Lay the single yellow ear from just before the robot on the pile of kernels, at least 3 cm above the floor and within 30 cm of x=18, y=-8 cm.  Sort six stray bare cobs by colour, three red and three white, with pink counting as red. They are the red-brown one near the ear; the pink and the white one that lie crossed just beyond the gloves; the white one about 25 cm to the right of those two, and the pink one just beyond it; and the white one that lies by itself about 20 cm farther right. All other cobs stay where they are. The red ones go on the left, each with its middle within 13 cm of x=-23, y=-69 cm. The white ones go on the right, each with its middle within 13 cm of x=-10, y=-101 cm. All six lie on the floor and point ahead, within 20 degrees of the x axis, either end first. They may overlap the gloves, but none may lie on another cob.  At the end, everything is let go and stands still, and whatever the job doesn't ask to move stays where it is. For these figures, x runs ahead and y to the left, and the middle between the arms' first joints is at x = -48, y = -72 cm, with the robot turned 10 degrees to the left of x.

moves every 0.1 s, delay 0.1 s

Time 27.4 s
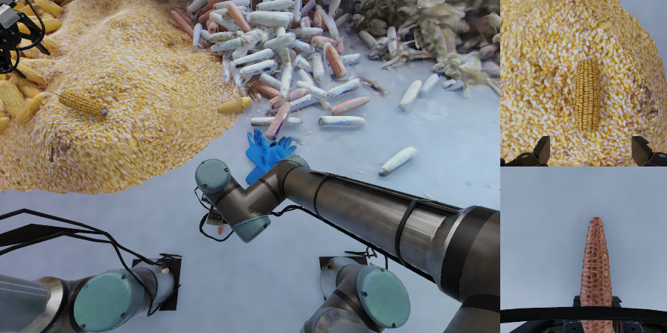C568 R477686283500600500401500517038 L351611366493600502466500406088

R501480500499500500515
R501458499
R510440513502507500515
R517428528506514499515
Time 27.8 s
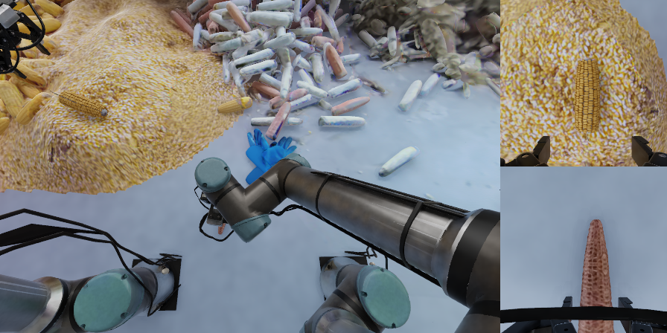C568 R477681283500600499401500517053 L351611366493600502466500406088

R528429545509521498515
R525446540508519498515
R530450548509521497500
R523465535506516498500
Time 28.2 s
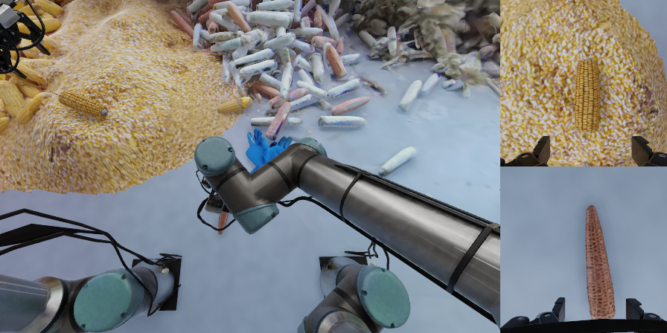C568 R483665293501600506405500532068 L351611366493600502466500406088

R517476526504511498500
R510486515502506499500
R505492508501503500500
R503496504
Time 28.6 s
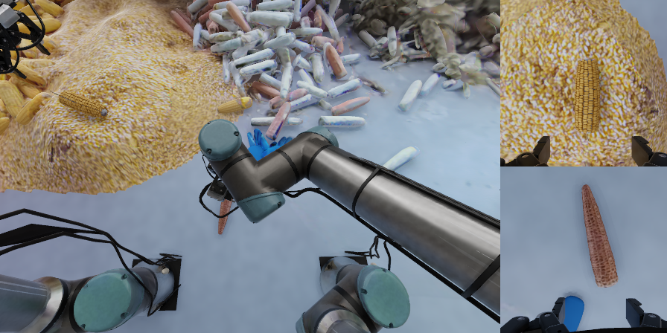C568 R487660299503600509408500540068 L351611366493600502466500406088

R502497502
R501498501
hold
hold
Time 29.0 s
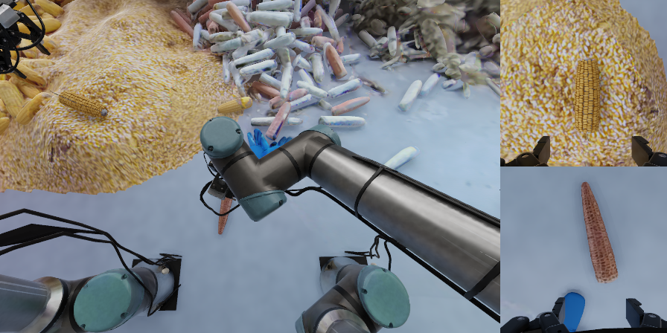C568 R487659299503600509409499541068 L351611366493600502466500406088

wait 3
R503502513
R515504548501501499500
R537509595501503499500
R565514640502505499500
R560513622502504499500
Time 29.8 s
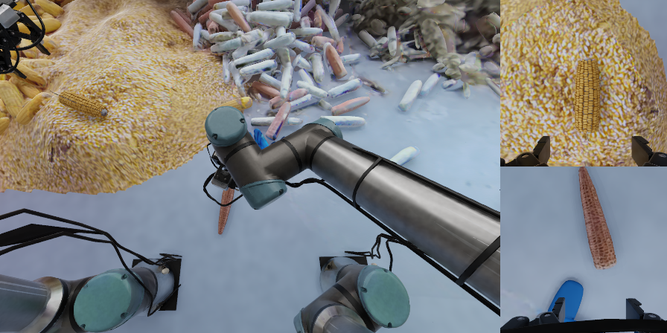C568 R492660313504599509409499542068 L351611366493600502466500406088

R549510591501503499500
R565514597501503499500
R579516601501504498500
R568514584501503499500
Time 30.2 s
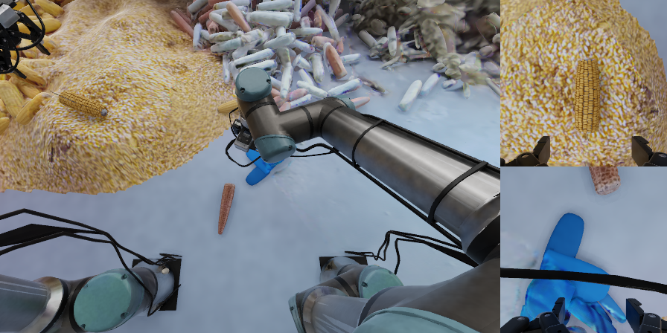C568 R506663339505599510410500545068 L351611366493600502466500406088

R564514572501503499500
R544510546
R528507528
R516504515
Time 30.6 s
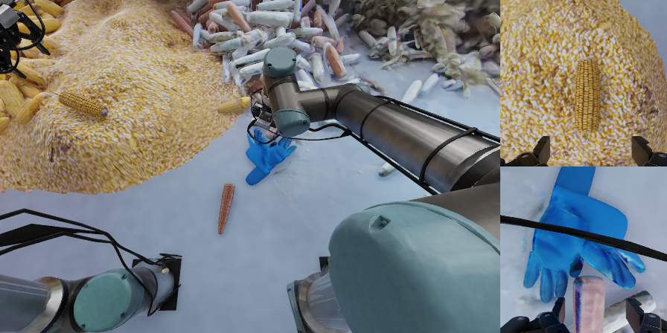C568 R521666354506599511412500547068 L351611366493600502466500406088

R508502508
R503501503
hold
R498500498
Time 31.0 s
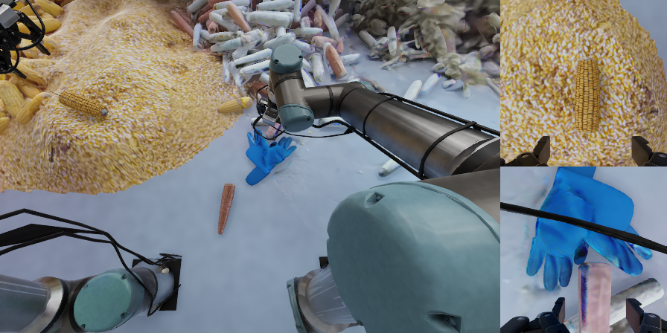C568 R523667357506599511412500547068 L351611366493600502466500406088

R497499497
R497499497
R497499497
R498499498
hold
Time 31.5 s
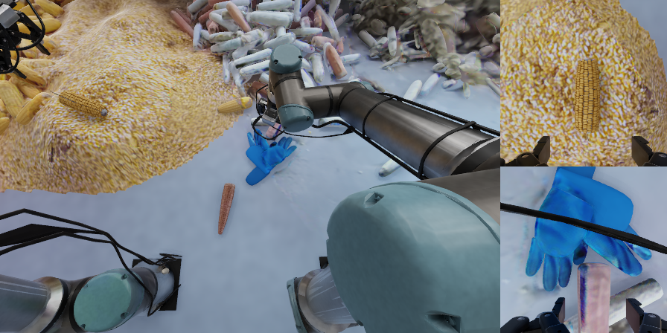C568 R523667357506599511412500547068 L351611366493600502466500406088

hold
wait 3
R501507500
R500513500
R500518499
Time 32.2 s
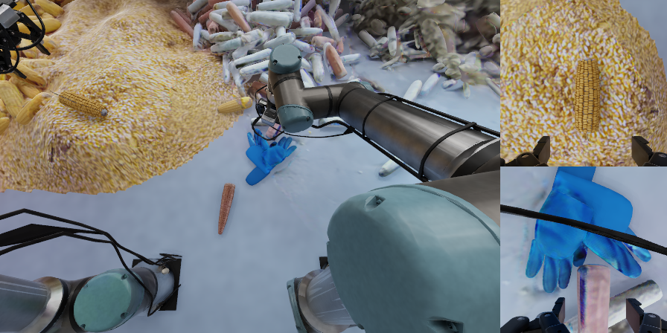C568 R522667356506599511412500547068 L351611366493600502466500406088

R499523499
R499523499500501500500
R499523499
R499524500
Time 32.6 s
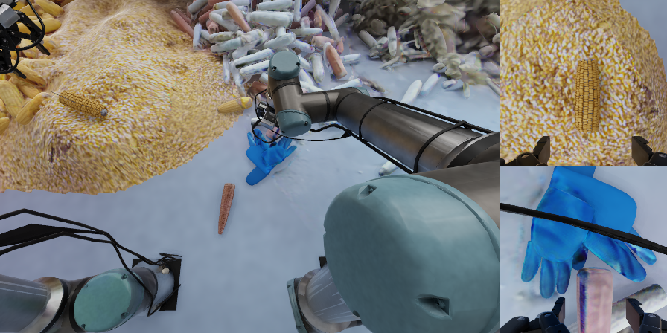C568 R522672356506599511412500547068 L351611366493600502466500406088

R499525500
R500526500
R500524500
R500520500
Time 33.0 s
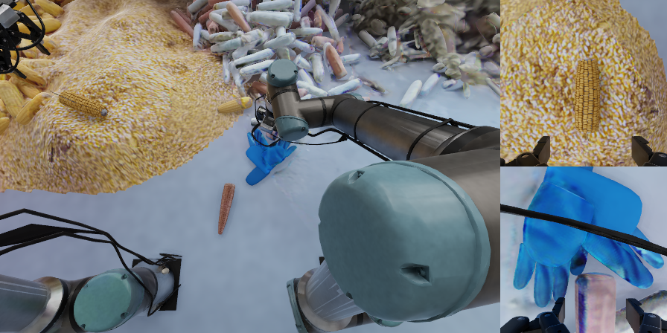C568 R522678356506599511412500548068 L351611366493600502466500406088

R500515500
R500511500500500500460
R500508500500500500460
R500505500500500500460
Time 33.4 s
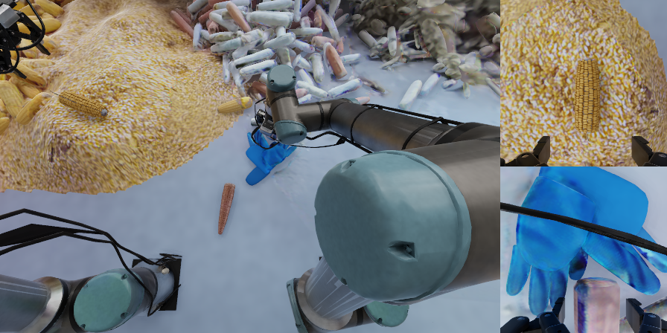C568 R522681356506599511412500548068 L351611366493600502466500406088

R500503500
R500502500500500500460
R500502500500500500460
R500480500500500500460
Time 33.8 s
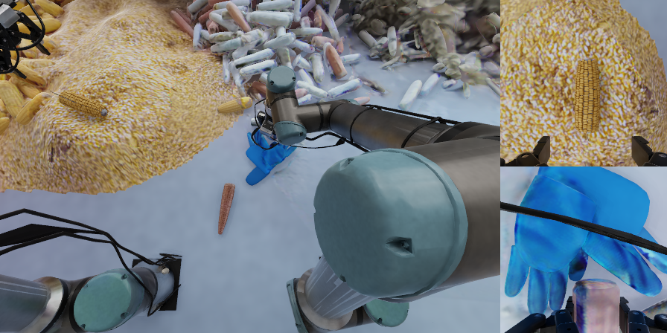C568 R522681356506599511412500548046 L351611366493600502466500406088

R500459500500500500460
R496437488495494502490
R493421478491489504490
R487421458487483506490
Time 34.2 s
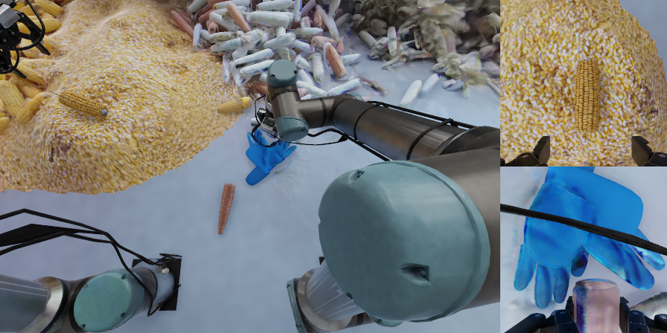C568 R522672355505599509411500546046 L351611366493600502466500406088

R489439462489485505490
R486445451487483505490
R490462462490488504490
R492474472493491503490
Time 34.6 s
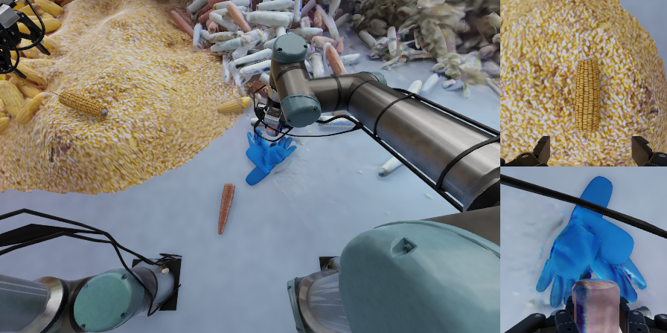C568 R519657344500600499406501533046 L351611366493600502466500406088

R495484483496495502490
R497491492498497501490
R498495497
R499496499
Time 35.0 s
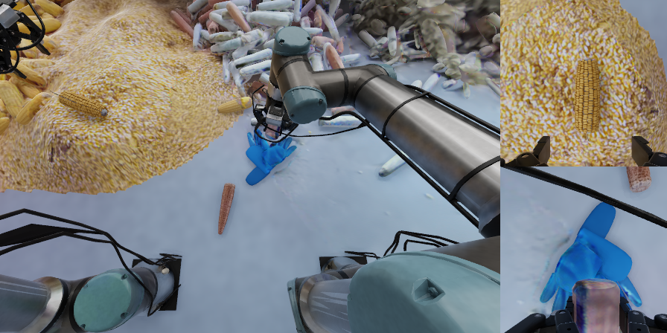C568 R518654340499600495404500529046 L351611366493600502466500406088

R499497500
hold
hold
hold
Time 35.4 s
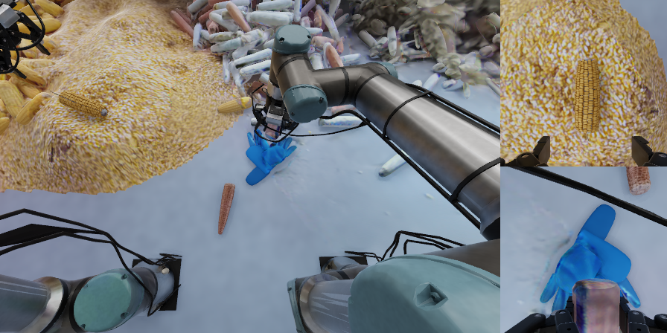C568 R518653340499600495404500529046 L351611366493600502466500406088

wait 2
R494504491
R477512464499499501490
R457525424497497501490
R441538380495494502490
R449533393496495502490
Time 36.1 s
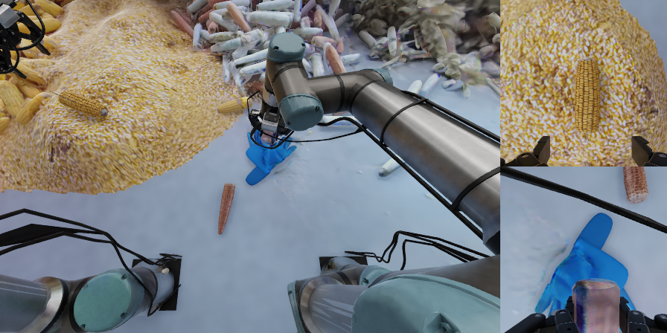C568 R511656330498600494404500527046 L351611366493600502466500406088

R450541365495494502490
R466531397496495501490
R470538374495494501490
R481530404496496501490
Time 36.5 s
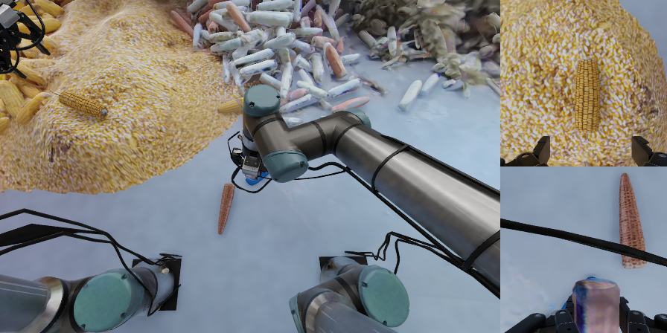C568 R499665301497599490403499523046 L351611366493600502466500406088

R486535386495495501490
R493536385495495500490
R497532397495496500490
R500524424496497500490
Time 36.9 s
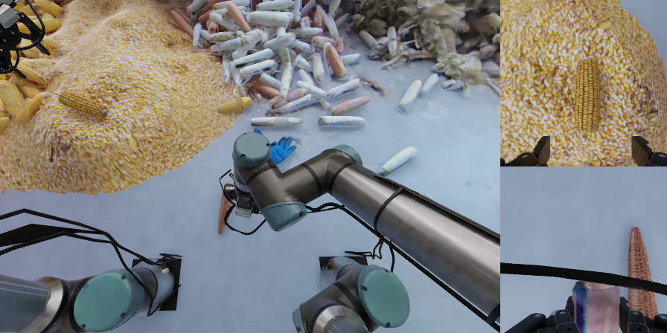C568 R495673275497599486402499519046 L351611366493600502466500406088

R502515452497498500490
R502509474
R502505487
R501503493
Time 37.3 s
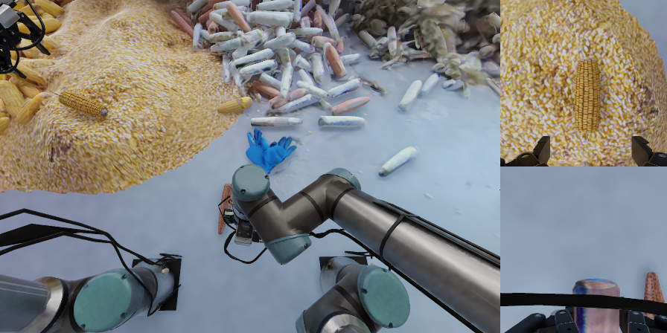C568 R495676264497599484401500517046 L351611366493600502466500406088

R501502496
R500501498
hold
hold
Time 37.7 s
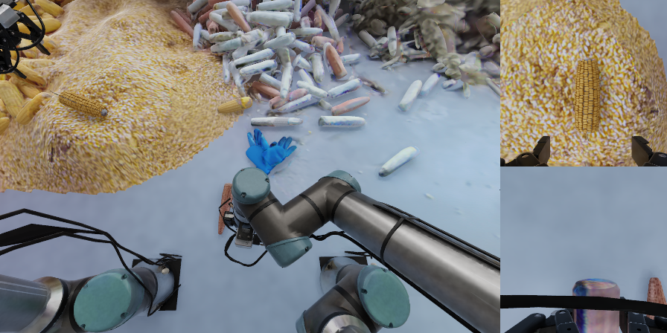C568 R495677263497599484401500517046 L351611366493600502466500406088

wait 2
R500506502
R500512502501500499490
R500512502
R501512501
R501510501
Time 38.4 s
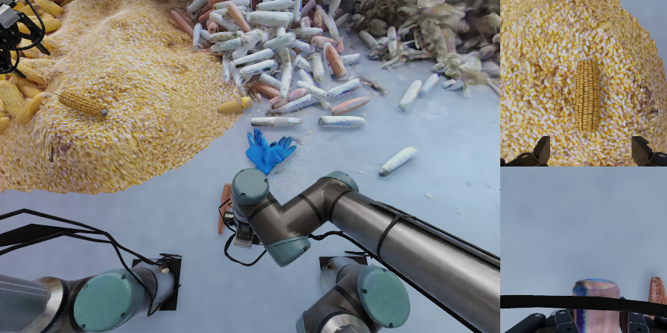C568 R495679263497599484401500517046 L351611366493600502466500406088

R501507500500500500520
R501506500500500500520
R501504500500500500520
R501503500500500500520
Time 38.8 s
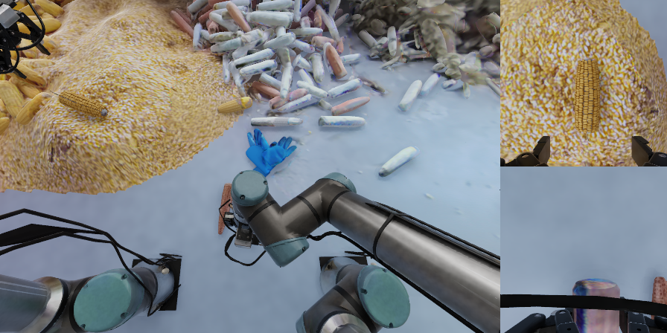C568 R495681263498599484401500517050 L351611366493600502466500406088

R500480500500500500515
R500458500
R504439515501508500494
R508427531502515500494
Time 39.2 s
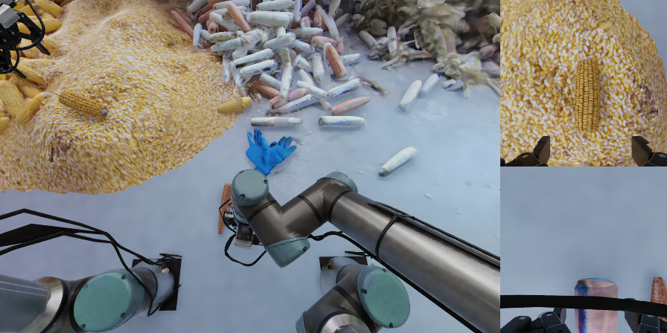C568 R495676263498599484401500517066 L351611366493600502466500406088

R508441529502515500494
R507458524502512500490
R505476514501508500500
R503487507501504500500
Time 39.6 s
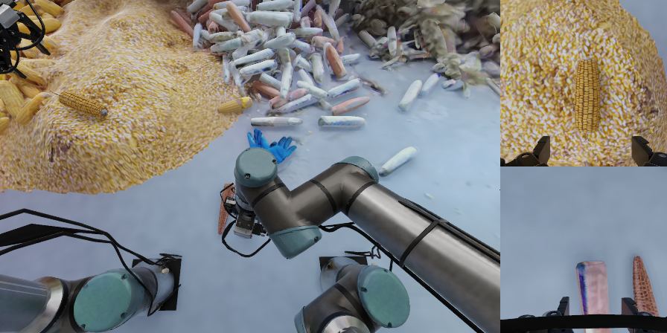C568 R497663270496599486404500528060 L351611366493600502466500406088

R502493504
R501496502500501500504
R501498501500500499505
R500499500500500499505
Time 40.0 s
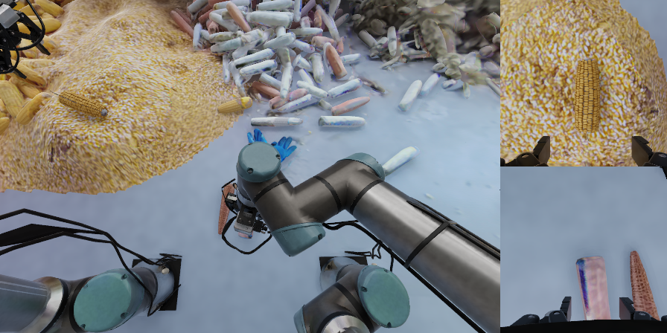C568 R497661271496599487405500530055 L351611366493600502466500406088

R500500500500500500505
hold
hold
hold
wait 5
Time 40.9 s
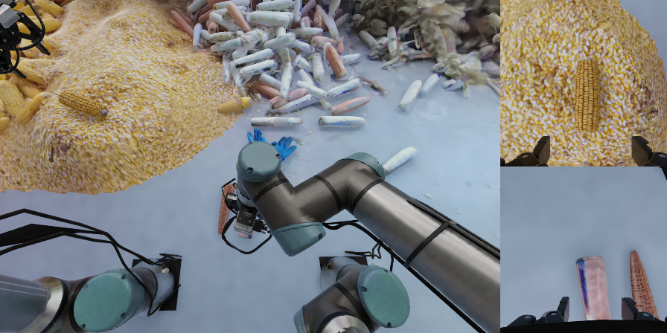C568 R497661271496599487405500530060 L351611366493600502466500406088

R499499507500502499500
R498498526501509498500
R497496554502519497500
R499495589503531496500
R504496623504542495500
R505498605503536496500
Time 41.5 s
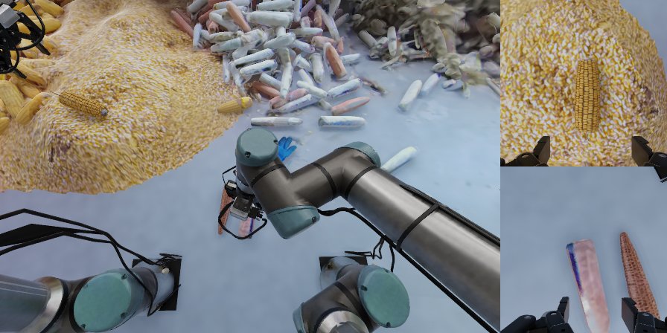C568 R497660285496599489411502546060 L351611366493600502466500406088

R514502625503543496500
R525509641504548495500
R523508616503540496500
R536515632504545496500
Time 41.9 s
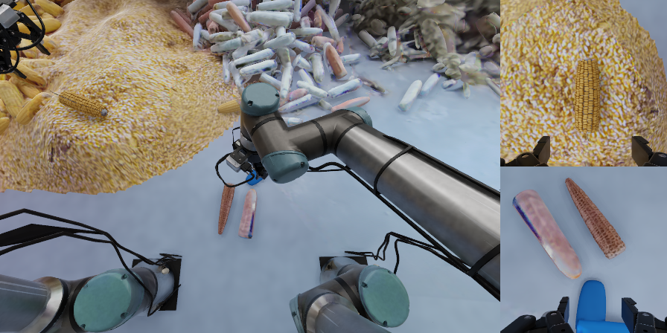C568 R501661315496600493434503575060 L351611366493600502466500406088

R530513597503533497500
R542519610503539497500
R553525617503542496500
R545521595503534497500
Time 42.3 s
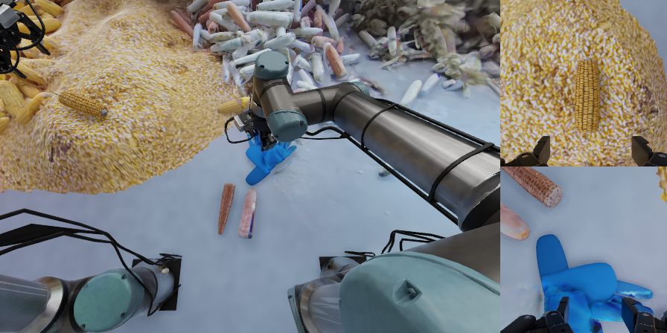C568 R509665341497600496460502592060 L351611366493600502466500406088

R552525595503535497500
R550524584503532497500
R544521568502526498500
R532515548502519498500
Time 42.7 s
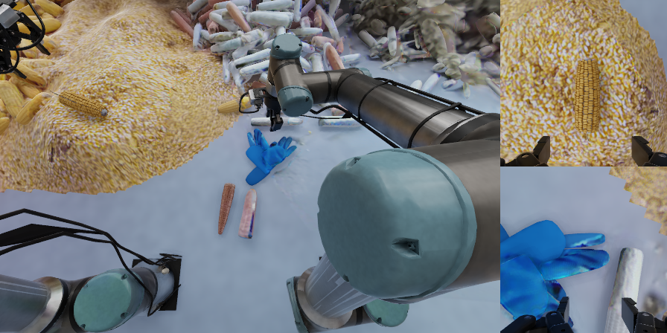C568 R521671363499600499488501599060 L351611366493600502466500406088

R520510529501512499500
R511505516501506499500
R505502508500503500500
R503501504
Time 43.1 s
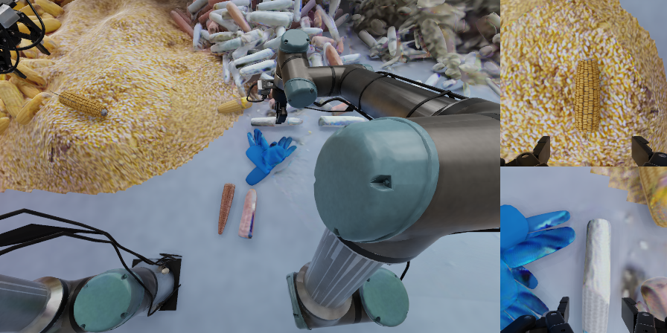C568 R526673370500600500497500600060 L351611366493600502466500406088

R501500503
hold
hold
hold
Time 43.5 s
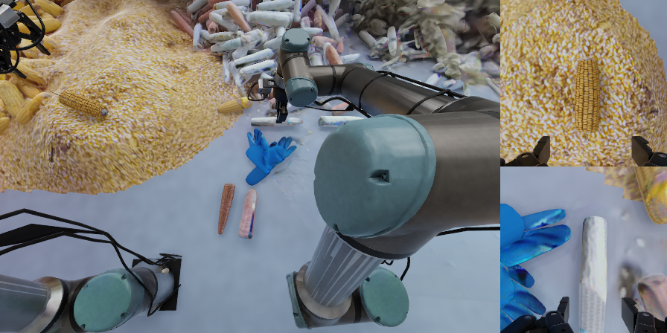C568 R527673371500600500498500600060 L351611366493600502466500406088

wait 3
R500506499
R500512498501501500500
R500518498
R500522498
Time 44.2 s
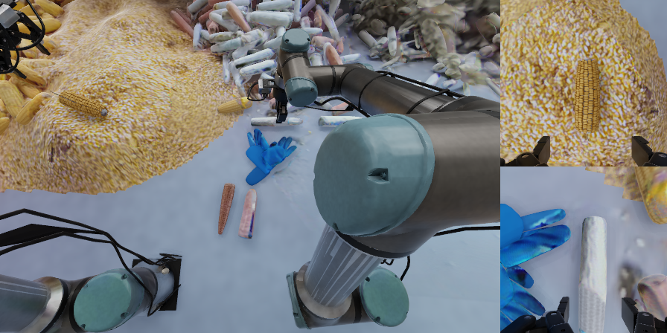C568 R527675371500600500498500600060 L351611366493600502466500406088

R500519498
R500519499
R500520499
R500522499
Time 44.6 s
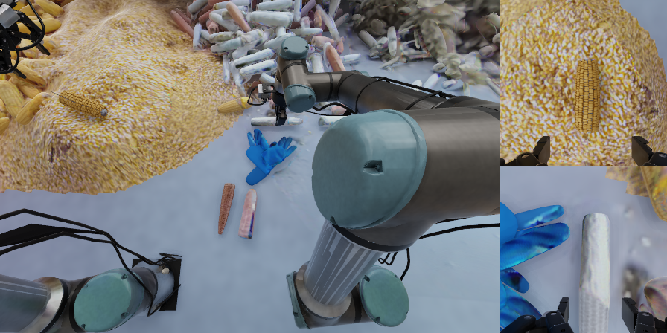C568 R527679370500600500499500600060 L351611366493600502466500406088

R500524499
R500520499
R500516499
R500512500
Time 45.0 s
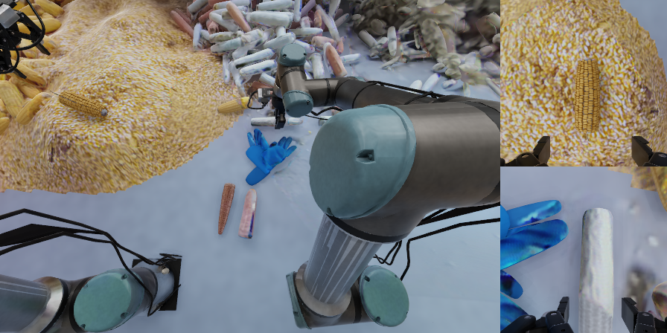C568 R527684370500600500499500600060 L351611366493600502466500406088

R500508500500500500460
R500506500500500500460
R500504500500500500460
R500503499
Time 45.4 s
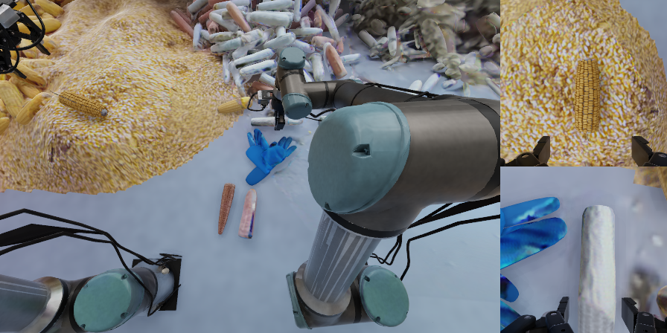C568 R527686370500600500499500600047 L351611366493600502466500406088

R500502499500500500460
R500502499500500500464
R500480499500500500464
R499458499500500500464
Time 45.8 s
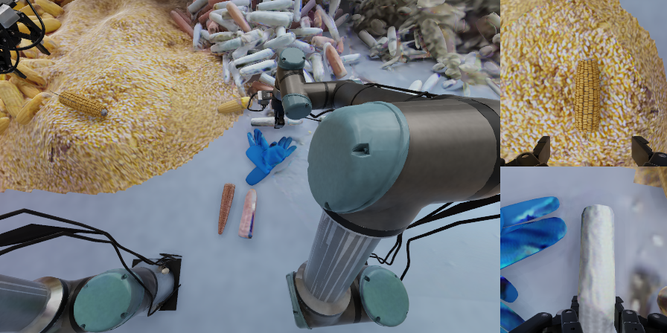C568 R527686370500600501499499600037 L351611366493600502466500406088

R506437489500493500490
R512421482500485500490
R523421465500477500490
R521440468500480500490
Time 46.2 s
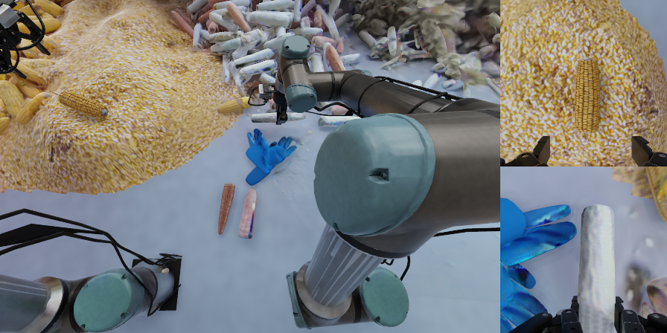C568 R528671367500600500492500600037 L351611366493600502466500406088

R527446457500478500490
R521464467500484500490
R515476476500489500490
R509486485500493500490
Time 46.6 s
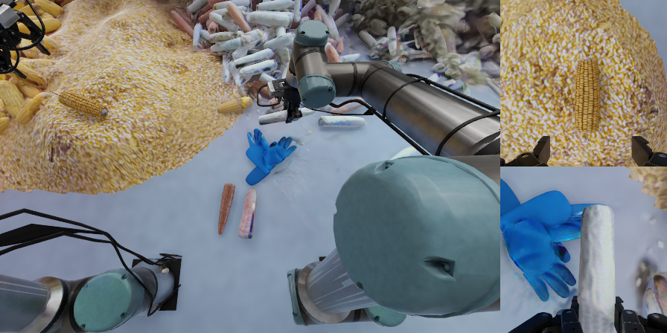C568 R534660359499600500476500597037 L351611366493600502466500406088

R505493492500496499490
R503496496
R502498498
R501498499
